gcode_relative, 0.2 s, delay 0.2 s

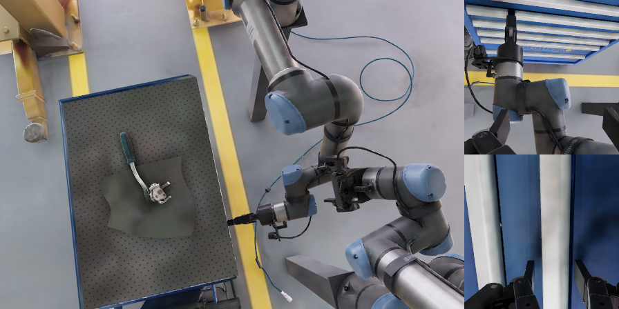R 318 186 -216, 98 0 -20, 20 0 98, 42. L 36 144 97, 40 -20 -90, 1 -97 22, 88. Camera 314 215 995, -5 -23 -97, -98 21 0

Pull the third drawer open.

T1 G91 G1 X1.7 Y0.4 Z0.4 A0.0 B0.0 C0.0 S41.9
T2 G91 G1 X0.0 Y0.0 Z0.0 A0.0 B0.0 C0.0 S87.6
